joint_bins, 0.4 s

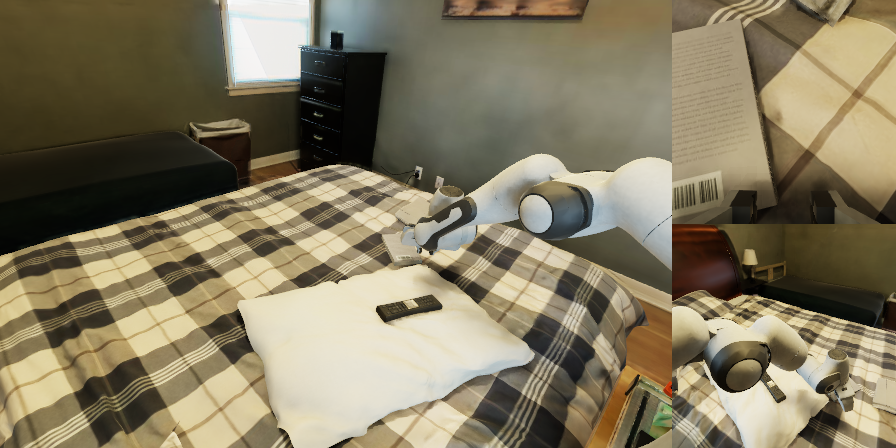R joints -22 75 -5 -66 3 155 65, 696 -337 84, 21 -16 -97, -70 -72 -4, 30. Camera 191 554 753, 64 -57 -51, -64 -77 5

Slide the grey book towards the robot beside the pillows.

168 149 86 148 114 146 168 230
